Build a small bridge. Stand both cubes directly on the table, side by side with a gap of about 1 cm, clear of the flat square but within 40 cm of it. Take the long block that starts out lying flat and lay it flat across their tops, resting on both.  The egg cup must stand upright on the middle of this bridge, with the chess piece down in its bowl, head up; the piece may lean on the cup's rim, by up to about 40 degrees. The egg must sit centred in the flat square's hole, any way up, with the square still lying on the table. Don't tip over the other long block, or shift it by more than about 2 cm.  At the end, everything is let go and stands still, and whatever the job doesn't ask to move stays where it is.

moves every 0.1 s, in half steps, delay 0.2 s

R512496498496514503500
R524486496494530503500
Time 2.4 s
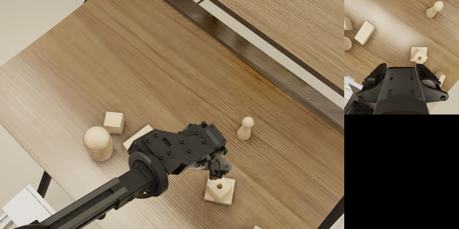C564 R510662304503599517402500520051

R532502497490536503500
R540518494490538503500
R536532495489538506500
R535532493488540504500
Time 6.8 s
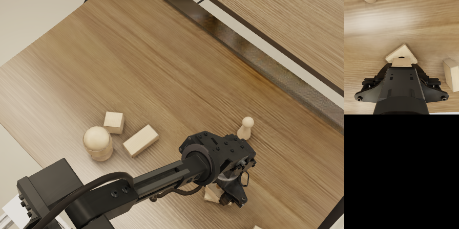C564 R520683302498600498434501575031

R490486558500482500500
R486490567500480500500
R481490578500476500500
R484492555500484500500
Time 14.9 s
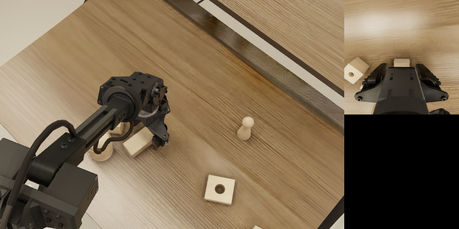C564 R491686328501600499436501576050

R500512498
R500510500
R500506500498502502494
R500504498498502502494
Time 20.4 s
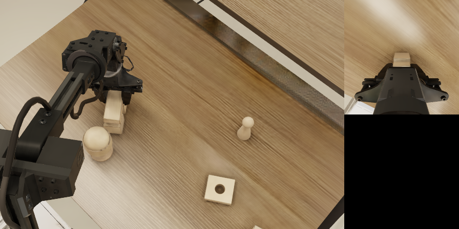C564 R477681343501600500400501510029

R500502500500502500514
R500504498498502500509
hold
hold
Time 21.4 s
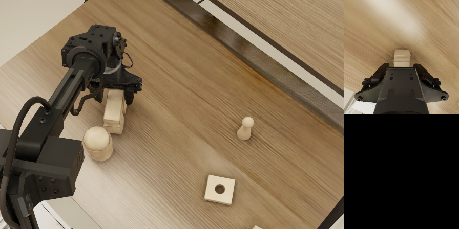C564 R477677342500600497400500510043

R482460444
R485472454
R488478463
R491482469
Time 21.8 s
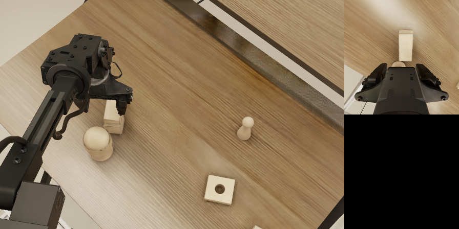C564 R473668331500600499400500509050

R495486481
R496492484504502499500
R496498484
R494498485
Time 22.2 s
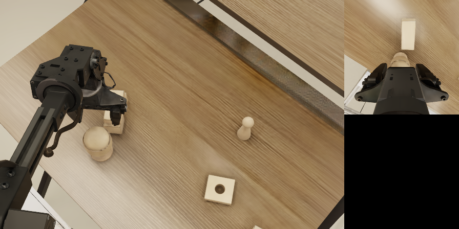C564 R472666326500600499400500509050

R496498488
R496498488
R496498488
R497498490
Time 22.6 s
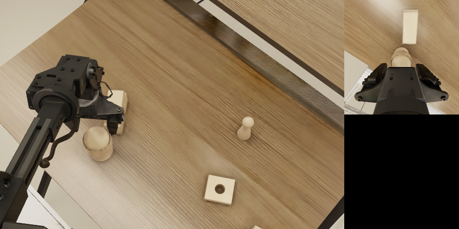C564 R471667323500600498400500509050

R499496496
R500494500
R500494500
R500494502
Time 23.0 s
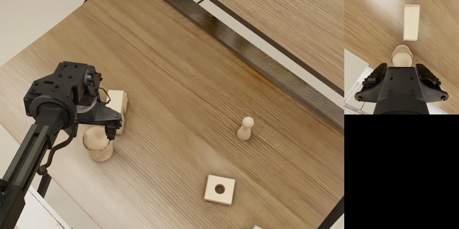C564 R470667321500600499400500509050

R500496502
R502496502
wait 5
R502516498498500498500
R505532495
R503538493
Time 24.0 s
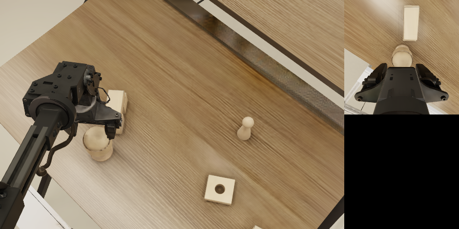C564 R470667321500600500400500509050

R503534495
R502528498
R501520496
R501512496496500501494
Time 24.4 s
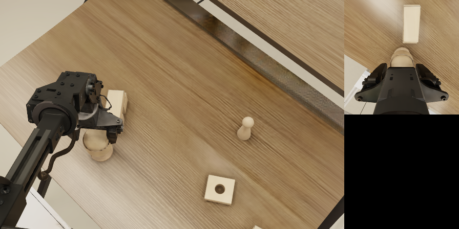C564 R470672321501600501400500510050

R502508498496500501494
R502506498496500499488
R502506498496500499488
R502506498498500500488
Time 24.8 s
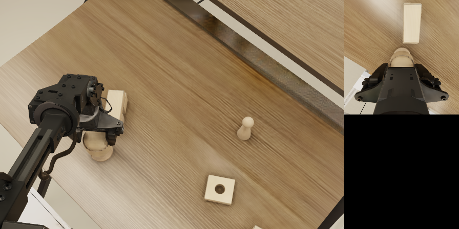C564 R470673321501600501400501510043

R502506498498500500494
R500504500498498500494
R501488504498498500494
R503470508498500500504
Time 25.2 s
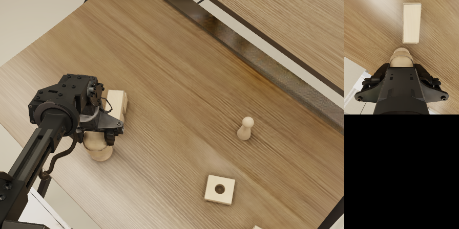C564 R470673321501600501401501510040

R503454506
R501442508
R530454496504502499500
R556466485506506499500
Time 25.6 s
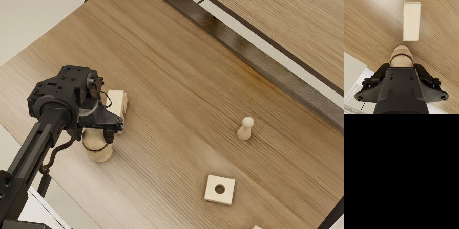C564 R470670321500600496401500510040

R566474480504510499500
R569484477504510499500
R571494477504510499500
R575496477504510499500
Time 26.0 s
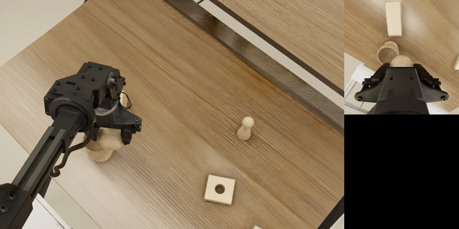C564 R479665318499600496401500513040

R575502475504510499500
R573506475504512499500
R573508475502512500500
R575510475502510500500
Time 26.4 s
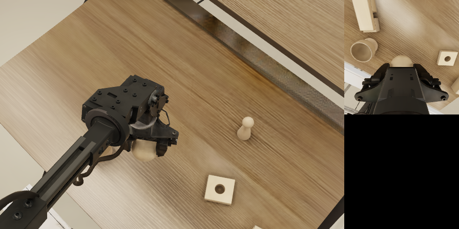C564 R493666313499600498401500517040

R575510477504510497500
R575512477502512500500
R571516477502510500500
R564518478504510499500
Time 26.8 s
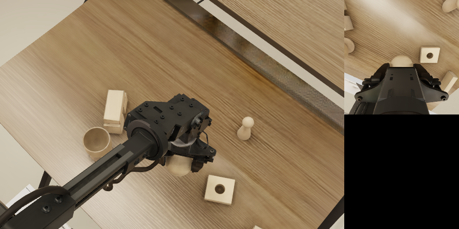C564 R506669308499600498403499522040

R552516482502508500500
R545510487502506498500
R531506491
R519508495
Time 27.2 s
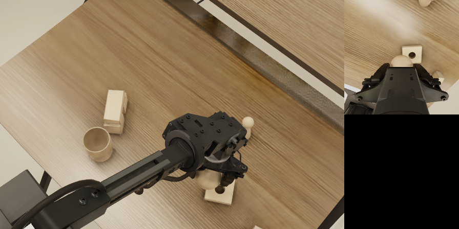C564 R517673304498600497404499527040

R512512498504504497500
R508514499
R506512497
R504512497
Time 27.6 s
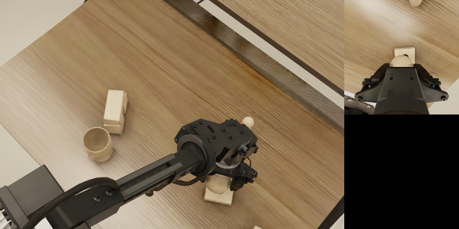C564 R520676303500600499404500529040

R502512498
R503512495500502500500
R504510497
R502504498
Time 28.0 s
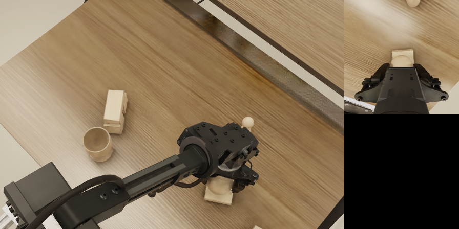C564 R521678303500600499404501529040

hold
hold
hold
hold
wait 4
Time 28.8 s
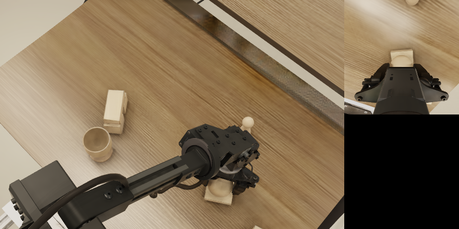C564 R522679303500600499405500530040

R500502500
R502506500
R502508500
R500506500
R500504500
hold
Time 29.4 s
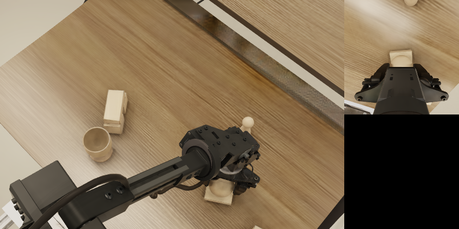C564 R522680303501600499405501530040

R500504500500498500514
R500504500500498500511
R498502500500500500508
hold
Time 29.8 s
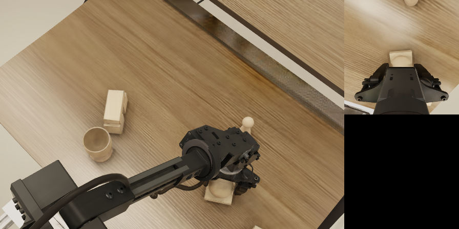C564 R522680303501600499404501529046

hold
hold
R505474503
R509446505
R482442515500494500494
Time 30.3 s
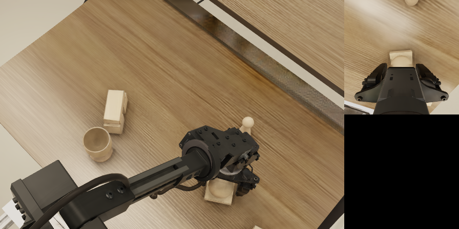C564 R522680303500600499404500529050

R459446524503488495494
R461464520504488497488
R449474524502486498488
R435482524500484500488
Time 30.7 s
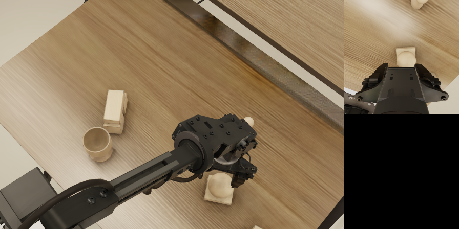C564 R519672305500600499403500525043

R431482526500482500490
R429484527500482500494
R427488527500482500500
R431488526502484498500
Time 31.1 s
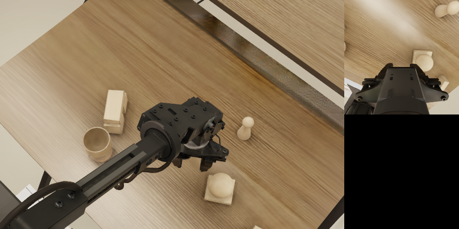C564 R508669309500600499401500516028

R429490527502484498500
R427490527500482500500
R431492526500480500500
R436496522500482500500
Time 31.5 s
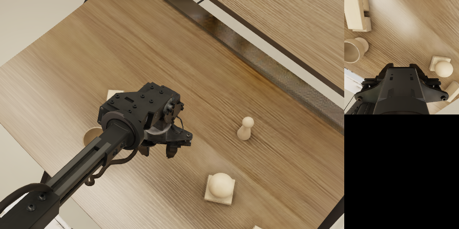C564 R495668314500600499400500507027

R442500517500486500500
R450500516502488500500
R458498514502490500500
R468496513502492500500
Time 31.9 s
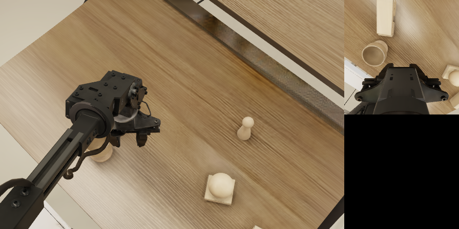C564 R484669318500600498400500497027

R477502509502492498500
R481506507502494500500
R484508504502494500500
R486508504
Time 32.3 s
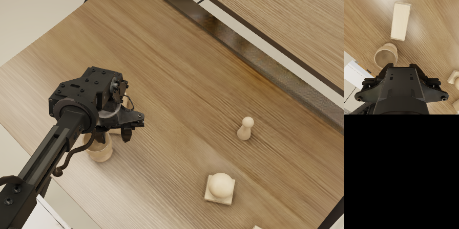C564 R478669320500600499400500492027

R486510504500496500500
R486512504500496500500
R488508504
R492502501
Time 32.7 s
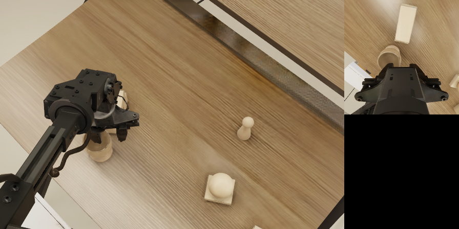C564 R476671321501600500401501490027

R494500501
hold
hold
hold
hold
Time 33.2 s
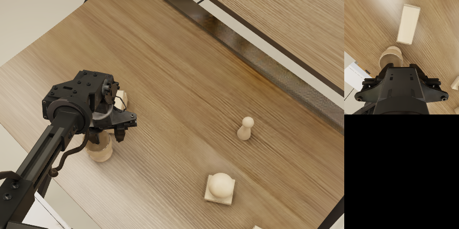C564 R476672321500600500401500489027

hold
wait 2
R502510500
R502520500
R502524498
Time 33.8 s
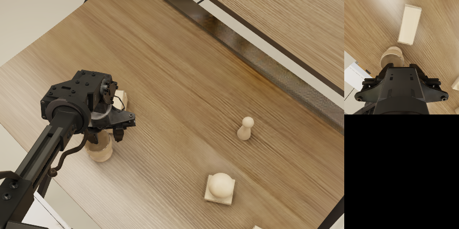C564 R475672321501600500401501489027

R502522498
R502514500
R502510500
R502506500498500500494
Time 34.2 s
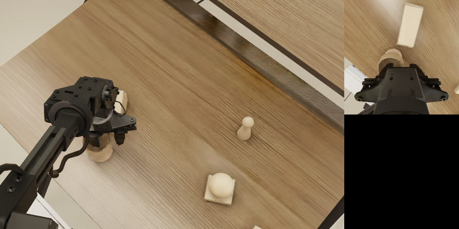C564 R475676321501600500401501489027

R502502500498500500494
R502500500500500500488
R502498500500500500488
R502498500500500500490
